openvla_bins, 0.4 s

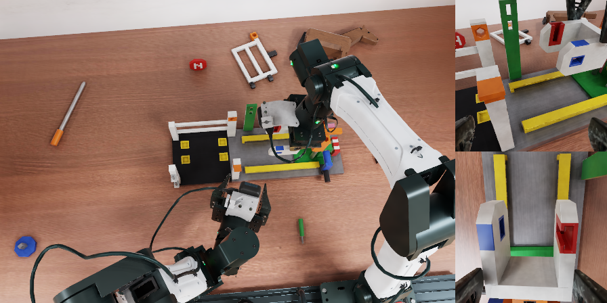R 143 -38 834, -19 35 92, -7 -94 34, 62. L 40 72 816, 25 -78 57, 96 26 -7, 76. Camera 910, 1 -33 -94

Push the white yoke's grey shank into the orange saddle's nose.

174 131 131 128 162 115 112 128 128 128 128 128 128 201
